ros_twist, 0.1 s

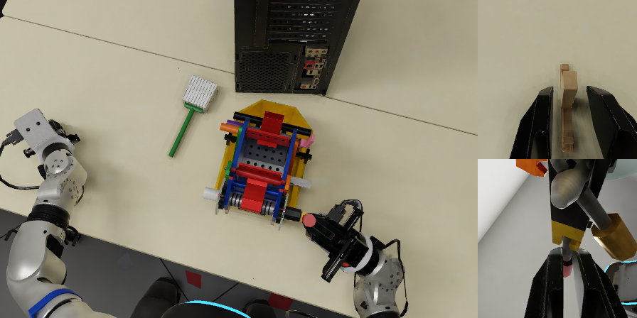R 252 -82 236, 12 79 60, -91 33 -26, 7. L 329 449 26, 54 68 -50, 79 -61 2, 27. Camera 81 -28 942, 31 10 -95, 30 -96 0

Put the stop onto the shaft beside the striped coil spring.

right_twist: {linear: {x: 0.000, y: 0.000, z: 0.000}, angular: {x: 0.00, y: 0.00, z: 0.00}}
right_gripper: {position: 0.000}
left_twist: {linear: {x: 0.003, y: -0.004, z: 0.003}, angular: {x: 0.00, y: 0.00, z: 0.00}}
left_gripper: {position: 0.026}
